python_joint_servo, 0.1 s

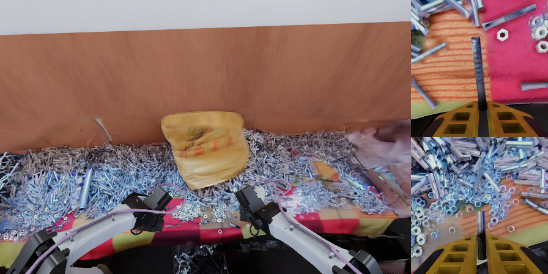R joints 34 80 48 -36 21 39, 282 -188 405, 50 -9 -86, -15 -99 1, 8. L joints -34 80 46 -49 -11 -32, 218 201 375, 22 8 -97, -1 -100 -9, 7. Camera -63 -19 1189, 69 3 -73, 6 -100 1
right.servo_j([0.597, 1.395, 0.845, -0.628, 0.361, 0.675])
right.gripper.move(0.008)
left.servo_j([-0.599, 1.388, 0.811, -0.855, -0.196, -0.562])
left.gripper.move(0.007)

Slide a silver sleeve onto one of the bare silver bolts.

right.servo_j([0.547, 1.352, 0.969, -0.801, 0.214, 0.407])
right.gripper.move(0.000)
left.servo_j([-0.717, 1.291, 0.773, -0.760, -0.371, -0.472])
left.gripper.move(0.000)
